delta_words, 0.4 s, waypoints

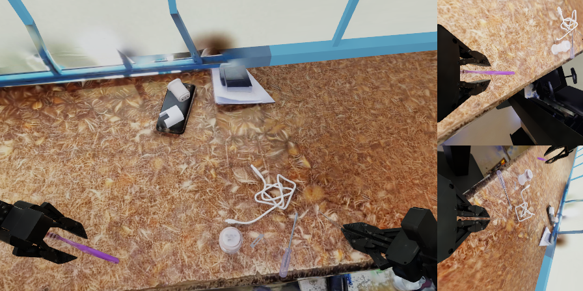R 298 720 150, -49 74 46, 69 0 73, 5. L -321 720 121, 39 91 -14, -33 0 -95, 40. Camera 740, 0 89 46, 100 0 0

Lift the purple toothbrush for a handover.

R right 0 close 5 L away 1 tipaway 0 close 40
